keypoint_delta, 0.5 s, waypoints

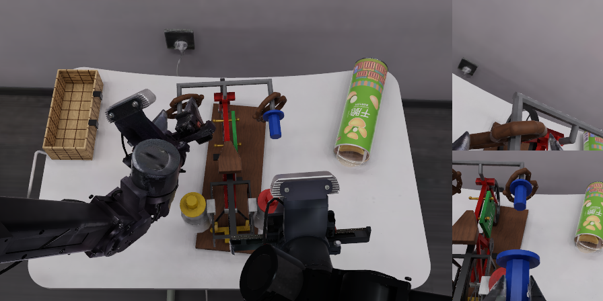R 89 629 217, -6 50 87, 100 0 7, 17. L -77 671 383, 13 28 95, 82 -58 6, 56. Camera 866, 0 91 42, 100 0 0

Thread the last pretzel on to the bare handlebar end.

R500500500517500501484500499 L500500500502498500495503499
